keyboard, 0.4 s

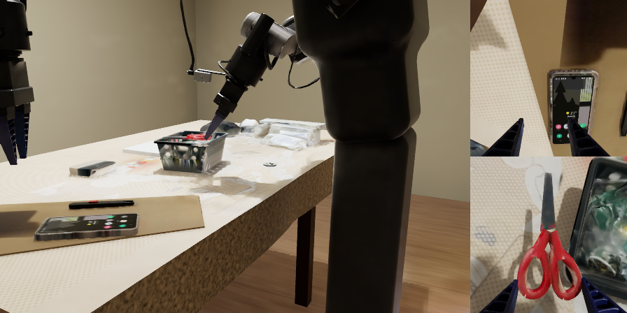R -71 179 1041, -57 82 0, 0 0 100, 58. L -342 143 632, 0 100 0, -16 0 99, 42. Camera 294, 0 22 97, 100 0 0

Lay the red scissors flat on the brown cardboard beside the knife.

R> a14 f5 s111 q25 x15
